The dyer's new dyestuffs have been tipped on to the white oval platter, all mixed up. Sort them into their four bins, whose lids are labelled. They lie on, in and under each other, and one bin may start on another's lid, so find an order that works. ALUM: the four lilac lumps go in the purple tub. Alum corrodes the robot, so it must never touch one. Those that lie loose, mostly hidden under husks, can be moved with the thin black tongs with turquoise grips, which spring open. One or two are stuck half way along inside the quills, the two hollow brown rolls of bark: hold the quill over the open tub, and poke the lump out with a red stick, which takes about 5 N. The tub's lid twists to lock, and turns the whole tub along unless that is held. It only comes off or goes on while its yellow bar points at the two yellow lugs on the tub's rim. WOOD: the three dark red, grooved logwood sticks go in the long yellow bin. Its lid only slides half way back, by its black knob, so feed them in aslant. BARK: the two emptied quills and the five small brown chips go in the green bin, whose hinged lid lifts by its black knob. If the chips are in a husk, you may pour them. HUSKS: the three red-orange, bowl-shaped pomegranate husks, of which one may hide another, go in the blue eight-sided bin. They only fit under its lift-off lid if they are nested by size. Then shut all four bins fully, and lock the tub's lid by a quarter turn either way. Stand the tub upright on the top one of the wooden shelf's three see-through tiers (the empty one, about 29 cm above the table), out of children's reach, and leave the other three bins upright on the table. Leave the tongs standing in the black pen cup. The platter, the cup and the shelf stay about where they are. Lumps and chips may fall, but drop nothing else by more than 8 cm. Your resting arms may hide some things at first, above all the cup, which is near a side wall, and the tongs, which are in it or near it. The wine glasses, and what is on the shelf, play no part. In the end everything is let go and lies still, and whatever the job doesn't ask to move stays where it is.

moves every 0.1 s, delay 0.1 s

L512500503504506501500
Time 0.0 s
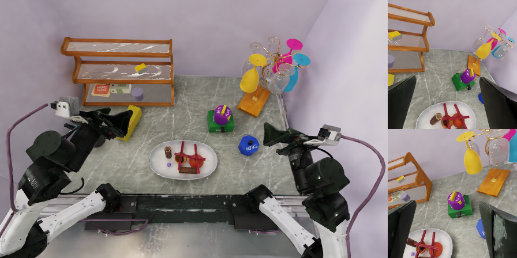C560 R571638338500497600592538501089 L452626343535495594585461466089

L524500506508511501500
L541512516510517504500
L553519523513521507500
L560527529514523508500
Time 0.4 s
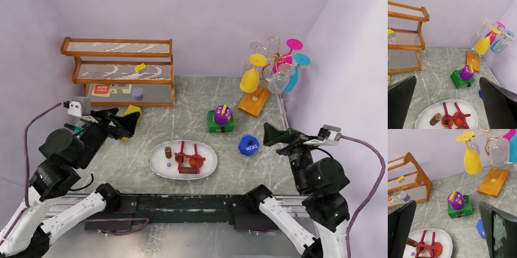C560 R571638338500497600592538501089 L460634347543495590584465458089

L563531532514524509500
L563533532514524509500
L560529530515524508500
L560528529516524507500
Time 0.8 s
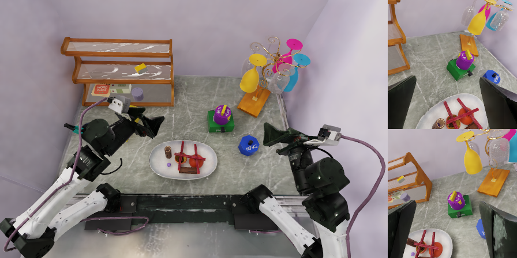C560 R571638338500497600592538501089 L480654358562502579577476440089

L559528529516524507500
L560529528516525507500
L561529527516525506500
L562526527516525506500
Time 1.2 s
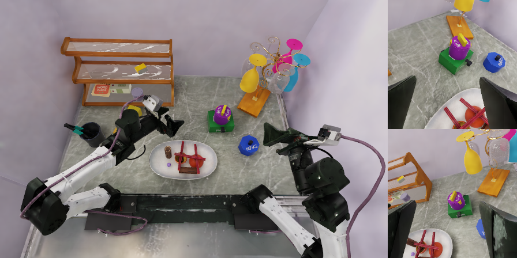C560 R571638338500497600592538501089 L497672367575510565566484427089

L564519528517525504500
L565517530516526504500
L566517530516526504500
L564525529514526505500
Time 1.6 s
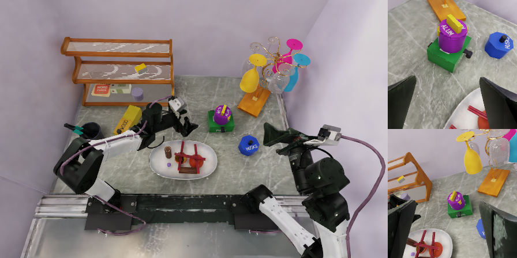C560 R571638338500497600592538501089 L517694378587519546548493412089

L562535528511525506500
L556536525508523506500
L549536523505520506500
L531517519504512503500
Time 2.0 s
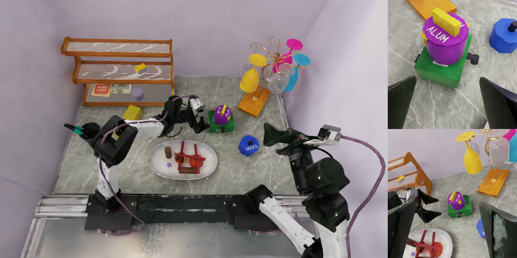C560 R571638338500497600592538501089 L532709386592525531532499405089

L516500518504505500500
L506489511504502498500
L504483508504502497500
L505485505504502497500
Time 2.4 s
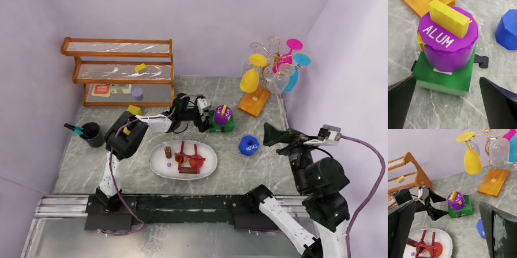C560 R571638338500497600592538501089 L537715390593527526527499404089

L504487504503502498500
L504488504503502498500
L504487504503502498500
L504489503503502498500
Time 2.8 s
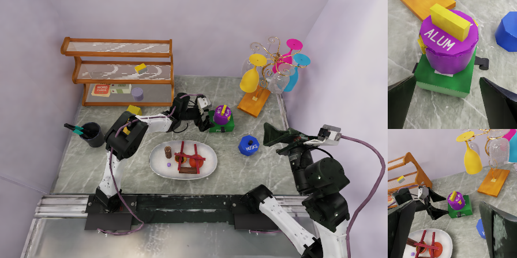C560 R571638338500497600592538501089 L538714390593527526527500404089

L502494501502502498500
L500498500
hold
hold
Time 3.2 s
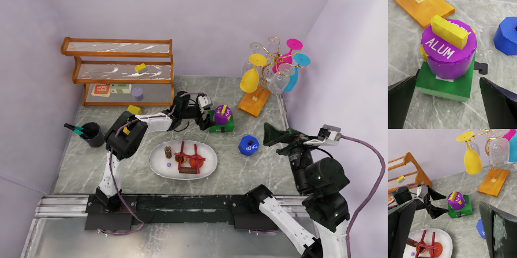C560 R571638338500497600592538501089 L538711390594525525525501403089

L499500502
L499500502
L499500502
L499500502
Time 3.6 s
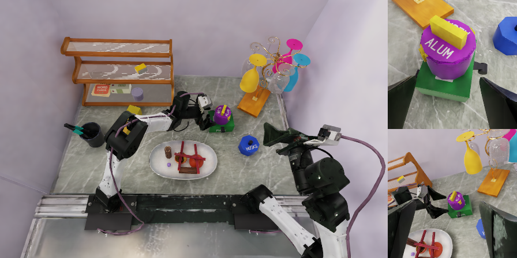C560 R571638338500497600592538501089 L538711390594525525525501403089

hold
hold
hold
hold
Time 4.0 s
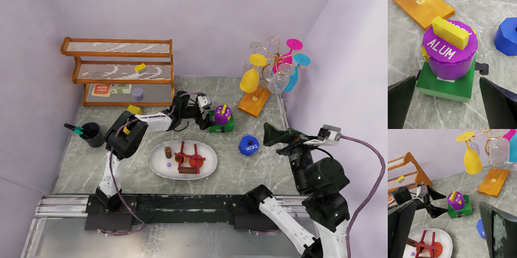C560 R571638338500497600592538501089 L538711391594524525525502403089

L508503502
L516506504
L528510506
L535512506
L534511503
L529511501
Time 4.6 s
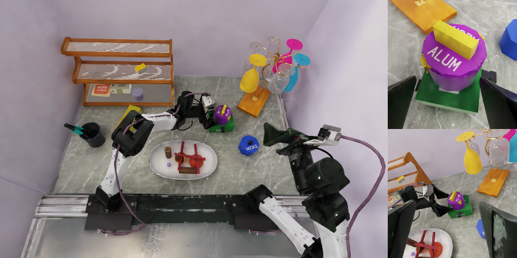C560 R571638338500497600592538501089 L546716393594523524524503403089

L519507502
L514504504
L506499504499498500500
L500496503
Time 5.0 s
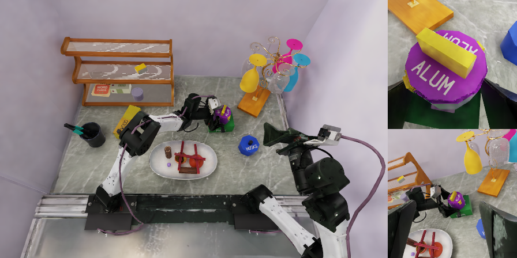C560 R571638338500497600592538501089 L551719394594524524524504403089

L499495501
L501495499
L501495499
L501496499
L501495499
L501495499
L501496499
L501495499
L501495500
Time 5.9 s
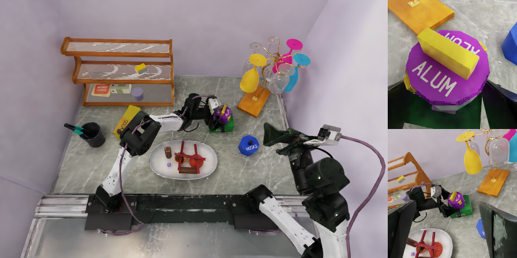C560 R571638338500497600592538501089 L551719394594524524524503403089

L500494500
L500493501
L500493501
L501492501
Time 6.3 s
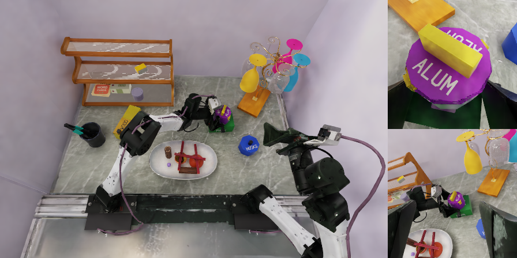C560 R571638338500497600592538501089 L550720394594525524525501403089

L501492501
L501491500
L501491498501501499500
L501489497
L501488496500502499500
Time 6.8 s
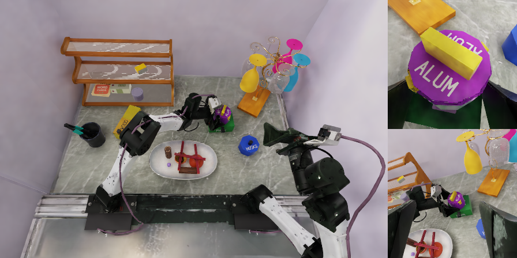C560 R571638338500497600592538501089 L551718394594525525525502403089

L501491497
L502494498500501499500
L502497498
L501499497
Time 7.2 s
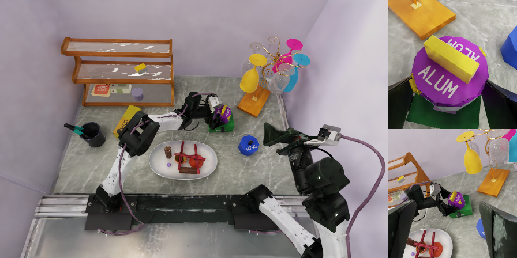C560 R571638338500497600592538501089 L551716394594524525525502403089

L501498497
L501499497
L501499497
L501499498
L501499498
L501499498
L501499498
L501499498
L500499498
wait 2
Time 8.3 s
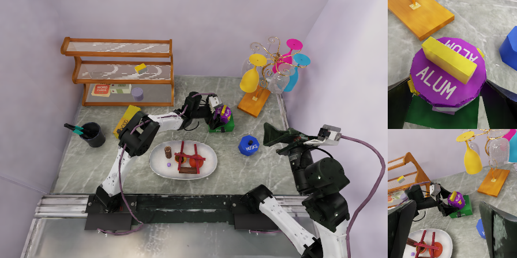C560 R571638338500497600592538501089 L551716394594524524524502403089

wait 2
L500502500
L500505500
L500507500501500500500
L500508500
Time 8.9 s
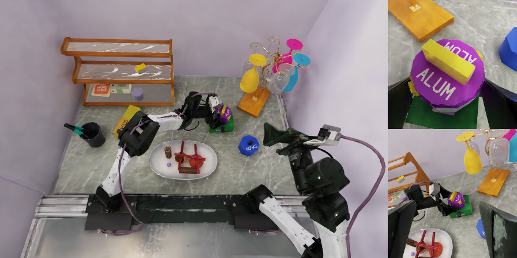C560 R571638338500497600592538501089 L551715394594523524524502403089

L499510500500500501500
L499511499
L498512499
L499512499
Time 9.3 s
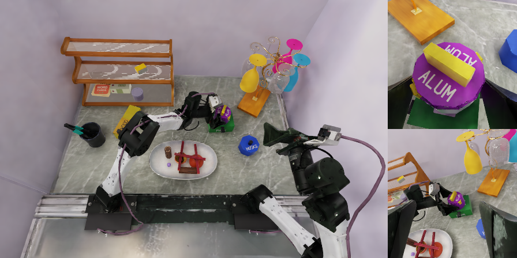C560 R571638338500497600592538501089 L551714394594522524524503403089

L499512499
L499512499
L499511499
L499510499
L499509499
L499509500
L500508500
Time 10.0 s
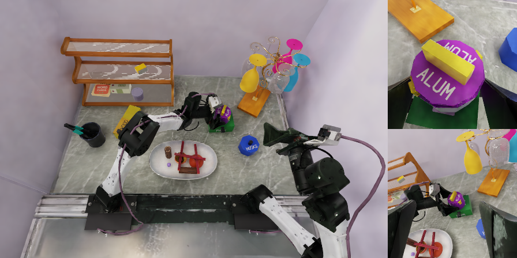C560 R571638338500497600592538501089 L551715394594523524524503403089

L500507500
L500506500
L500506500
L500504500
L500502500
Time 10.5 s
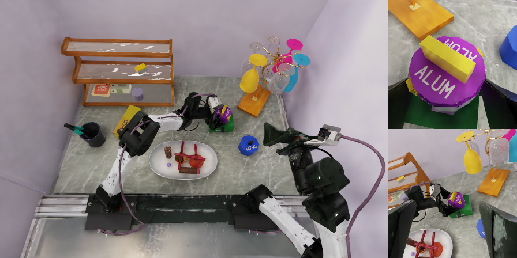C560 R571638338500497600592538501089 L551717394594523524524502403089

hold
hold
hold
R486499497500491500500 L500499501500500500460
R471498494501482500500 L500499501500500500460
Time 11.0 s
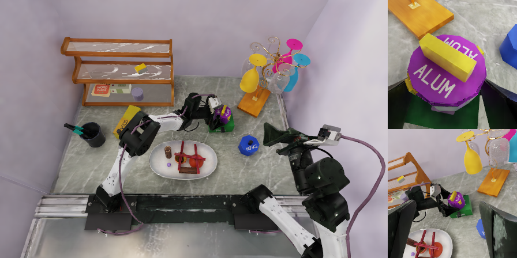C560 R571638338500497600592538502089 L551717394594524524524502403083

R482504504500491498481 L500500501500500500460
R499510515499503497481 L500500500500500500460
R495524527496509492486 L500500500499500501460
R483533535494509487500 L499501499498500501490
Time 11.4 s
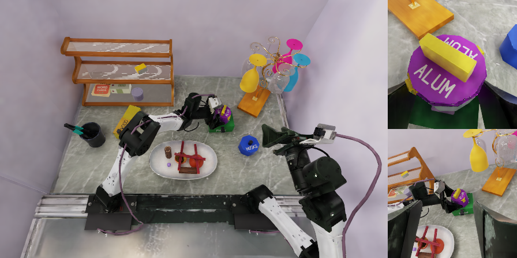C560 R568641339496499600593537504071 L551717394594524524524502403078

R441540534494487484500 L500485497498501501490
R422543531494476483500 L500469496499503501490
R424543532494474485500 L486467487499509501490
R420541529494469488500 L471467477501516501490
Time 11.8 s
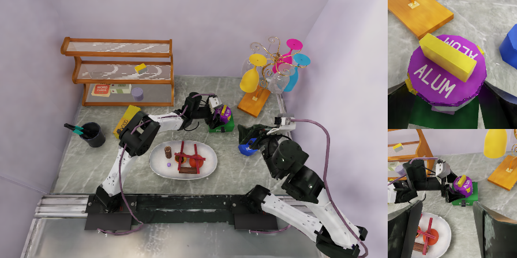C560 R550657348482512598596522515070 L551717393594525523523502403078

R422541528494470488500 L452470466502522499490
R424541527494471488500 L439472464504524496490
R424532527496472489500 L432476464504525495490
R425524527498473491500 L433479461504525494490
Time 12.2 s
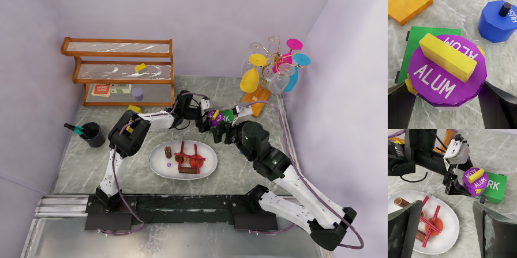C560 R528676356461532586592510538070 L537717385595529506507498400078

R427524527498474491500 L435481456503526494490
R427519528499475492500 L435483452501525494490
R435515527500478494500 L439479458502522493490
R442517524500481494500 L442475464502519492490
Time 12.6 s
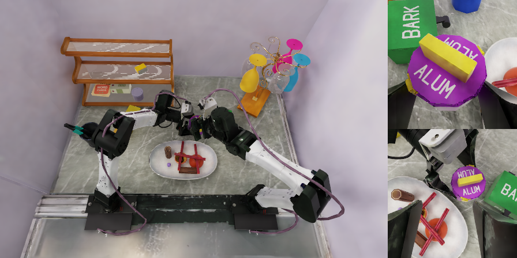C560 R509693364450550571583503556070 L516717376595528488489498401078

R467509515500490497500 L461478478503513493490
R487499510501497499500 L480480491503508495490
R497489505503500502500 L496477496504505495490
R498485504504500503500 L501477498503504495490
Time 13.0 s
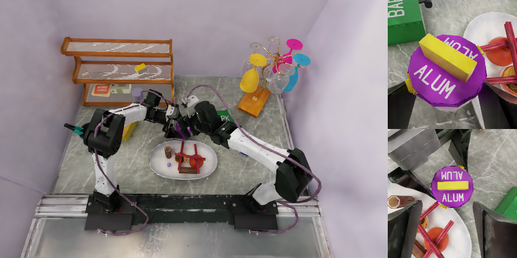C560 R501702368448558563577501563070 L503717372594529481480500402078

R498485503504500503500 L502479496501503495490
R498485503504500503500 L502479497500503495490
R498485503504500503500 L502479498500502494490
R498485503504500503500 L502479498500502494490
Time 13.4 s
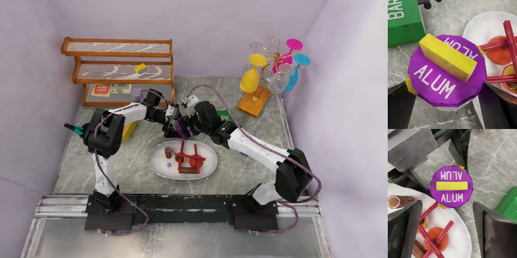C560 R501702368448558563577501563070 L503717372593529480479501402078

R498485503504500503500 L502481498500502495490
R498485503504500503500 L502483498500502496490
R498486503503500503500 L502486499501501497490
R498490502503499502500 L501490498
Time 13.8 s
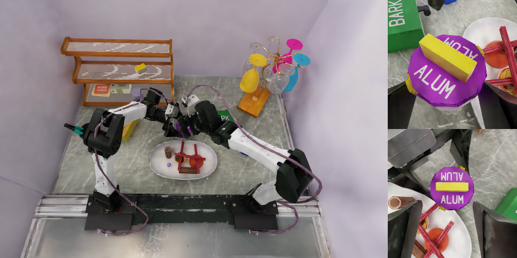C560 R500700369447556564577501563070 L503714371594526478477501403078

R499496501 L500495498
hold
R501503500 L499505500
R501504499 L499507500
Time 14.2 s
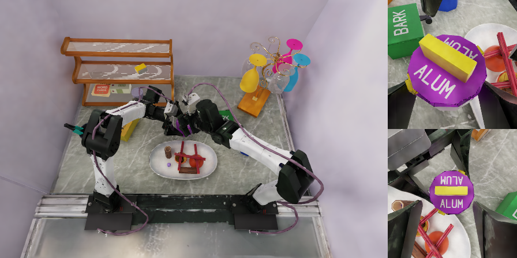C560 R500698369446553565577501564070 L503710371595524478477503403078

R501504499 L499506499
R500504499 L500506499
R501504499 L499506499
R501504499 L499506499
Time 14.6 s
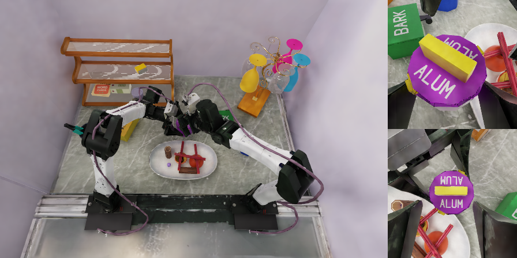C560 R500698369446553565577500564070 L503711371595524478477504403078

R501504499 L499505500
R501504499 L500504500
R501504499 L500503500
R501503499 L500503501
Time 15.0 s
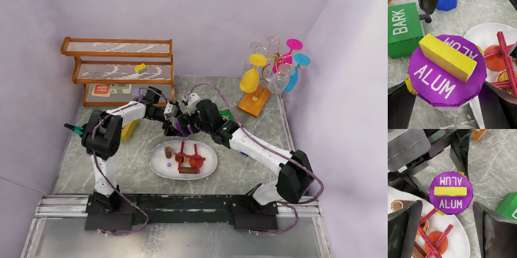C560 R500698369446553565577500564070 L503711371595524478477503403078

R497509507501501499500 L499503501
R494514514503501499500 L499503501
R492521516503501498500 L500503500
R492528516501501497500 L500503500
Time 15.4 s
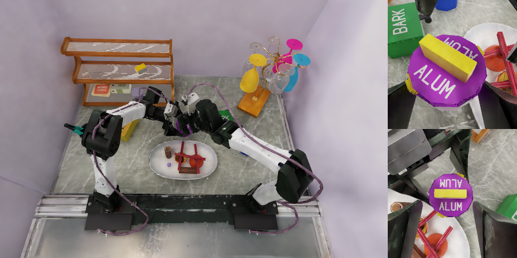C560 R499698371445552566577500564070 L503711371595524478477503403078

R494525512 L500503500
R495518509499501499500 L499503501
R497507505 L500503500
R499502502 L500503500
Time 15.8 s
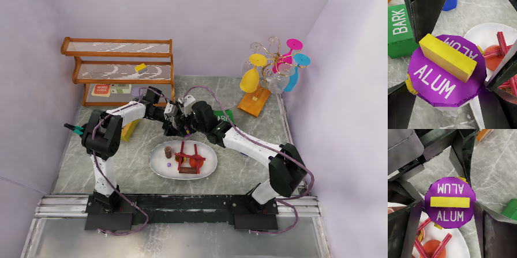C560 R497705373446553565576498565070 L503711371595524478477503403078

R500501501 L500503500
R500502502 L499503501
R501502502 L499503501
R500502502 L500502500
R500502502
